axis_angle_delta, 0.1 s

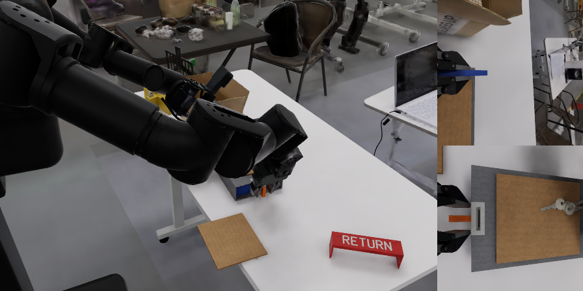R 503 -141 37, 2 34 -94, 100 -5 1, 35. L 528 76 117, 77 -2 -64, -4 -100 -1, 9. Camera 39 -869 761, 34 75 -56, 91 -42 0

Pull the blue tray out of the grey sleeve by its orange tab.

right position: 0.0 0.2 -0.6; rotation: -0.88 -0.14 0.45 0.1; gripper: 3.4
left position: -0.2 0.0 -0.4; rotation: 0.35 0.86 -0.37 0.6; gripper: 0.0
